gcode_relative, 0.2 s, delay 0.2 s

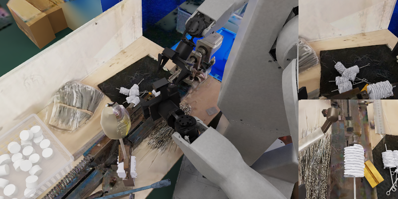R 329 -61 159, 30 64 -70, 90 -43 0, 89. L 350 64 203, 70 -65 -31, -67 -74 5, 89. Camera 199 542 893, 18 -54 -82, -95 -32 0

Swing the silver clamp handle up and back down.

T2 G91 G1 X-17.2 Y2.9 Z-14.2 A-4.1 B6.7 C3.8 S89.9
